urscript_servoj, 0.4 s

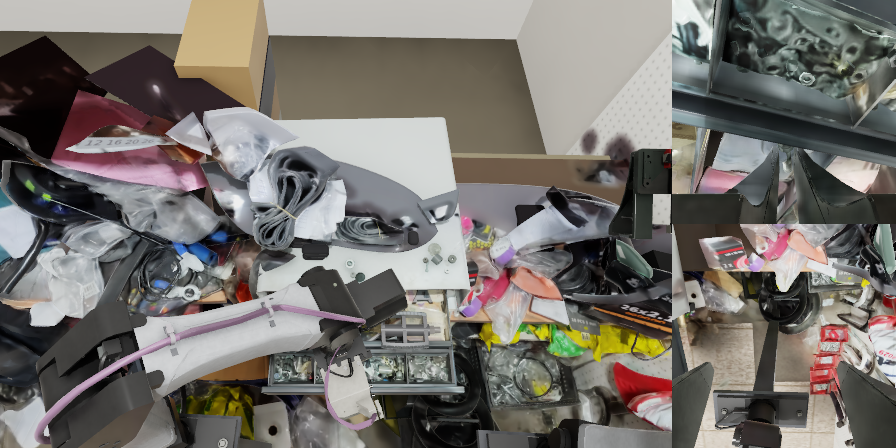R joints -10 85 111 -87 -6 -11, 273 -347 1467, 49 2 -87, 4 -100 -1, 87. L joints -60 97 66 -57 1 98, 180 59 1220, 0 -5 -100, -37 93 -5, 9. Camera -8 46 1953, 47 2 -88, 5 -100 1
servoj([-0.1775, 1.4791, 1.9309, -1.5246, -0.1092, -0.1868]) # right
rq_move(0) # right
servoj([-1.0545, 1.6870, 1.1541, -0.9971, 0.0205, 1.7066]) # left
rq_move(227) # left

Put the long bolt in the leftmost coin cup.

servoj([-1.0577, 1.6524, 1.2511, -1.1224, 0.0208, 1.7044]) # left
rq_move(247) # left
